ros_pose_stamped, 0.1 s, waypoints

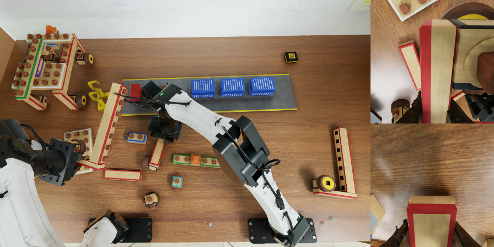R 290 130 25, -26 25 -93, -25 -95 -19, 31. L 187 337 176, 24 -18 -95, 92 -27 29, 15. Camera 60 36 785, 36 1 -93, 0 -100 -1
right_pose: {position: {x: 0.2897, y: 0.1303, z: 0.0252}, orientation: {x: -0.977, y: 0.112, z: 0.145, w: 0.113}}
right_gripper: {position: 0.0309}
left_pose: {position: {x: 0.1875, y: 0.3367, z: 0.1757}, orientation: {x: 0.795, y: 0.587, z: 0.045, w: 0.146}}
left_gripper: {position: 0.0153}

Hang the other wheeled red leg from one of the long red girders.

right_pose: {position: {x: 0.2891, y: 0.1300, z: 0.0626}, orientation: {x: -0.977, y: 0.112, z: 0.146, w: 0.108}}
right_gripper: {position: 0.0000}
left_pose: {position: {x: 0.1882, y: 0.3366, z: 0.1760}, orientation: {x: 0.795, y: 0.587, z: 0.047, w: 0.147}}
left_gripper: {position: 0.0000}
